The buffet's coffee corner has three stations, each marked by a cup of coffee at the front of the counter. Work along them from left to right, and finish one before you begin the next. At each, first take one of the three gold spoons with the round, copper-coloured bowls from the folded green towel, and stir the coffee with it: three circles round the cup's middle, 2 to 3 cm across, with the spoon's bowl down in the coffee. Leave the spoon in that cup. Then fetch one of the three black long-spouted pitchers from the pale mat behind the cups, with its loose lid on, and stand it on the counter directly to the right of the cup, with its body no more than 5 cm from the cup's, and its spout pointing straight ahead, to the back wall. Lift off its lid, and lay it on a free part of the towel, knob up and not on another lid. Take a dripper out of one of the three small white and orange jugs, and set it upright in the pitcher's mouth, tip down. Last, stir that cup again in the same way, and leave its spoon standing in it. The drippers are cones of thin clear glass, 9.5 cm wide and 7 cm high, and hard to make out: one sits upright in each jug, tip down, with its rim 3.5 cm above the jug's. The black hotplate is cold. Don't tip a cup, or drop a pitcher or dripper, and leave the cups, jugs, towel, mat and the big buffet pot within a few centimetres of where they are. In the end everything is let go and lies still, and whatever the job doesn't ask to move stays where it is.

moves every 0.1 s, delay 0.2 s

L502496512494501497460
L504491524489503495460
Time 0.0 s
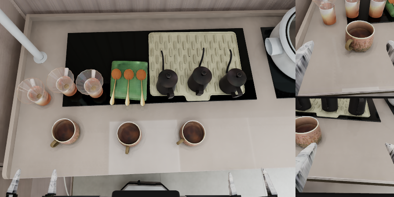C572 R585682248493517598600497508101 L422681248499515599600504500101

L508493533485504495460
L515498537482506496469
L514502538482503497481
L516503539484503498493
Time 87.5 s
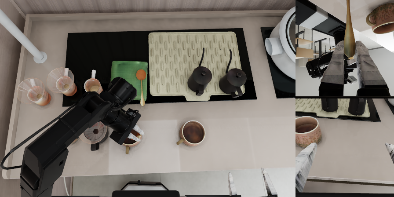C572 R585682248493517598600497508101 L501682275553580472554494584016

L485505509
L484504501
L484502496
L488499489
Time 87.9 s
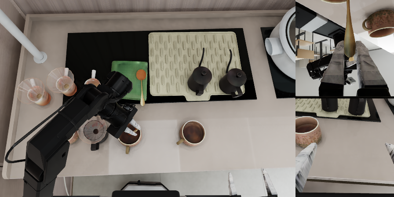C572 R585682248493517598600497508101 L497684279551581472554495584016

L492496486
L499496483
L504496483
L509498491504507501490
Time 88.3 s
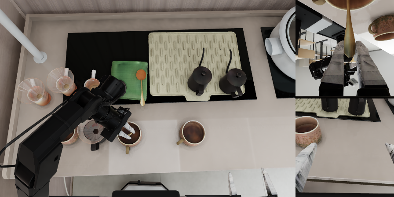C572 R585682248493517598600497508101 L493685276551581471554496584016

L510500500508513503490
L508504499509515504490
L505509491508515506490
L501509485508516507490
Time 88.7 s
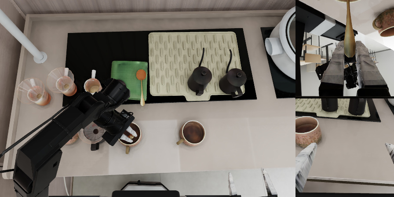C572 R585682248493517598600497508101 L495683274548584473562489578016

L501507484508516506490
L500506485508515505490
L499506485509515505490
L497505485509516505490
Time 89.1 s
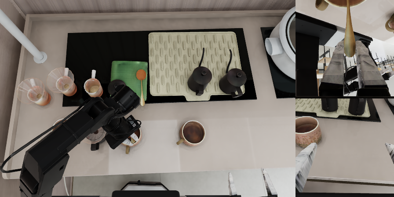C572 R585682248493517598600497508101 L495687270535590475578487562016

L497504486510516504490
L496504487510516504490
L496504487509516504490
L496505489509514504490
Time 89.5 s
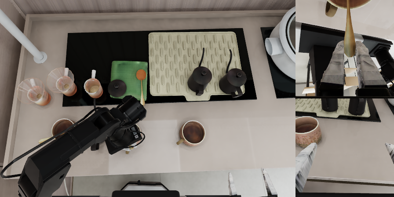C572 R585682248493517598600497508101 L494689266524595481590486542016

L496506492508513504490
L496505494506510503490
L497504497505508503490
L497505500506508503490
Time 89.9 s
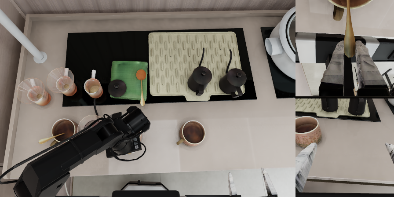C572 R585682248493517598600497508101 L492692263516598487596487523016

L497505501505508502490
L497504500504506502490
L497504501504505502490
L499502500503504501490
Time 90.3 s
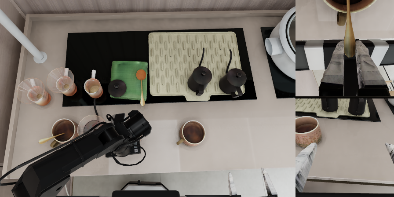C572 R585682248493517598600497508101 L490694263512599492599489512016

hold
hold
hold
hold
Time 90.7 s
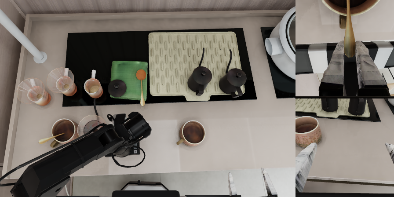C572 R585682248493517598600497508101 L490695264511599494599489509016

hold
hold
hold
hold
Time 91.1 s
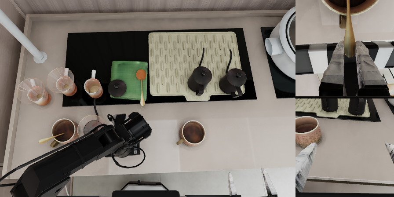C572 R585682248493517598600497508101 L490695263511599495599490508016

R500490510495500502500 L500500500500500500518
R500480520489500503500 L500500500500500500518
R500477527487500503500 L498485501500500500515
R499479528489500502500 L496470501
R497487519493499502500 L498473502502500499500
R498488521494500501500 L488478505507500500500
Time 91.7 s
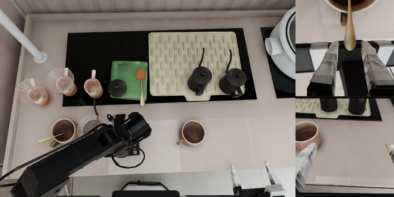C572 R585676255492529596600501508101 L489692263510599494599491508033

R497487526493500501500 L476479505511501501500
R498491521494500501500 L480483502508500500500
R497492522494500501500 L477482502509500499500
R496490527493501501500 L470483505512500500500
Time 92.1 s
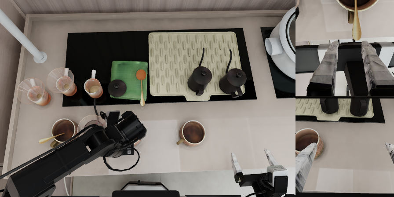C572 R584671264492537592600503508101 L484684265509600503599491505033

R493490535492500501500 L463483505513500501500
R492493536492499500500 L462481505514500499500
R492495536492500500500 L461482505514500499500
R491496536492501500500 L460482505514500499500
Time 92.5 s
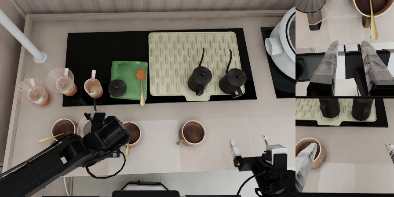C572 R582668275491545589600505507101 L474679267507598518600493501033

R490498535492500500500 L460483505514499499500
R489500535493500500500 L460483505514499499500
R489502535493500500500 L459484504514499500500
R488503535493500499500 L459484505514498499500
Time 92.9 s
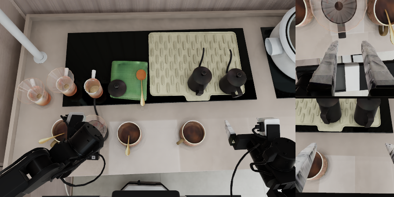C572 R579666288492554584600505506101 L460674269506593535600495497033

R487504535494500499500 L459485504514498499500
R486505535494500499500 L458485505515498499500
R486508534494500499500 L458485504515498499500
R486509534494500499500 L457485504515497499500
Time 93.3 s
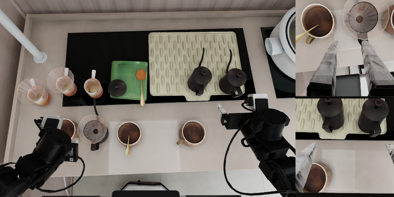C572 R574667301493561579600505505101 L447670271506586551600497493033

R485511532494500499500 L457485503515497499500
R484511532494501499500 L456486503515496500500
R483513531494500498500 L460488503512494500500
R484513529495500498500 L466490502510494500500
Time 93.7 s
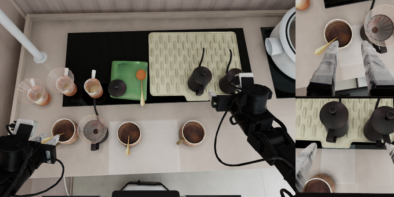C572 R569671313494568574600504504101 L434666273509575565599499488033

R489509519496500499500 L477494501506495500500
R491508515497500500500 L486498500502495500500
R491508514497500500500 L495499500
R491507514
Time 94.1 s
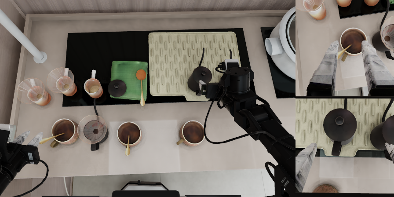C572 R564675323496573569600502504101 L424663274506567574600500491033

R492509511497500499500
R495505507
R495503506
R496504506499500499500
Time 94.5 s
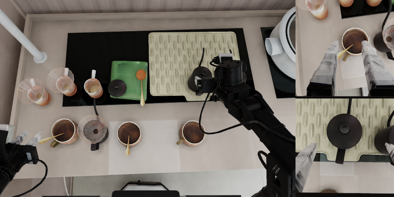C572 R561678327496575567600502504101 L423663274506567574600500492033

R495505506
R495505506
R495505505499500500500
R496504505
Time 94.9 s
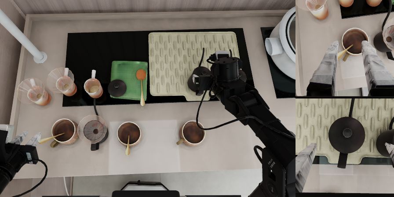C572 R560679329497575566600501504101 L423663274506567574600500492033

R498503503
R499501501
hold
hold
